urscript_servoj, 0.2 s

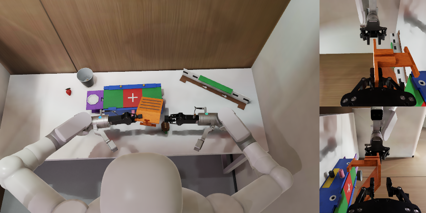R joints 52 58 -67 -83 -40 -62 -23, 423 -86 209, 4 100 0, 0 0 100, 24. L joints -81 52 110 -88 30 -41 35, 436 37 208, 11 -99 0, 0 0 -100, 6. Camera 1 -25 1228, 43 -2 -90, -3 -100 1
servoj([0.9017, 1.0077, -1.1675, -1.4497, -0.7048, -1.0906, -0.4049]) # right
rq_move(167) # right
servoj([-1.4123, 0.9151, 1.9121, -1.5429, 0.5253, -0.7203, 0.6161]) # left
rq_move(233) # left

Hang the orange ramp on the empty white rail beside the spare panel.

servoj([0.9048, 0.9911, -1.1742, -1.4630, -0.6821, -1.0659, -0.3737]) # right
rq_move(255) # left
